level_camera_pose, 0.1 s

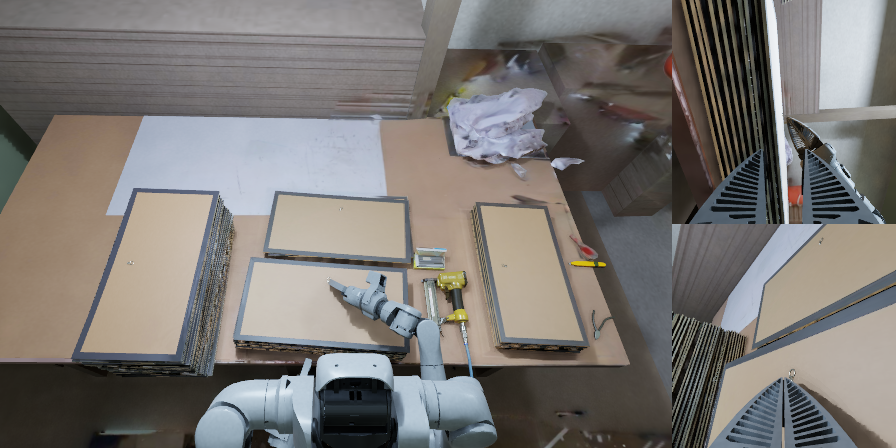R 21 1249 534, -63 54 56, 65 76 1, 0. L -56 1263 259, 27 2 96, 6 -100 1, 45. Camera 1379, 2 85 53, 100 -3 0
R505812384437554556565576501000 L486816315527502596506400501045

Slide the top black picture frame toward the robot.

R505815383437554556565576500000 L486819315528500596500400500046
